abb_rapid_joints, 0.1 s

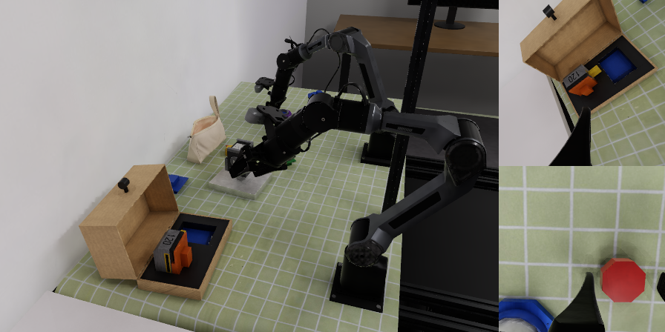R joints -25 122 -83 6 43 -30, 419 -476 24, 25 0 -97, 0 -100 0, 66. L joints 0 54 -51 0 47 35, 257 307 254, 72 -2 -69, -39 -84 -39, 69. Camera 0 1059 745, 27 -81 -52, -95 -32 0
T_ROB_R: MoveAbsJ [-24.9,122.3,-82.8,6.4,43.1,-30.4], vmax, fine, tool0;
T_ROB_R: g_MoveTo 65.6;
T_ROB_L: MoveAbsJ [-0.2,54.3,-50.5,0.3,47.2,35.0], vmax, fine, tool0;
T_ROB_L: g_MoveTo 68.8;

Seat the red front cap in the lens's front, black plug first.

T_ROB_R: MoveAbsJ [-24.4,122.1,-82.5,6.5,42.4,-30.6], vmax, fine, tool0;
T_ROB_R: g_MoveTo 25.4;
T_ROB_L: g_MoveTo 68.9;
